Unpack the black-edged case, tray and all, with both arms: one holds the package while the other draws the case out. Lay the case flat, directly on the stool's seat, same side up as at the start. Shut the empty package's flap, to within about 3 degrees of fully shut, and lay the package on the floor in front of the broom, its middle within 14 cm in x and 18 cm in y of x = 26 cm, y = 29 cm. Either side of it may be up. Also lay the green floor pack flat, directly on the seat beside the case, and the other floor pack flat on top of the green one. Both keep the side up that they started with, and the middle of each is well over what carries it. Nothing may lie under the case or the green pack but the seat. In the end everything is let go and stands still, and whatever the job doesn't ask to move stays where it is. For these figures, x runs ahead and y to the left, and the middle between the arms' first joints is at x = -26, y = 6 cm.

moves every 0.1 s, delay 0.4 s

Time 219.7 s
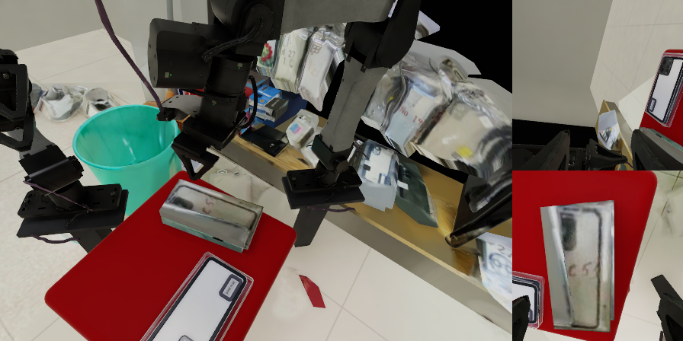C548 R486585332479598494534513593089 L436553310571516432469595490040

done
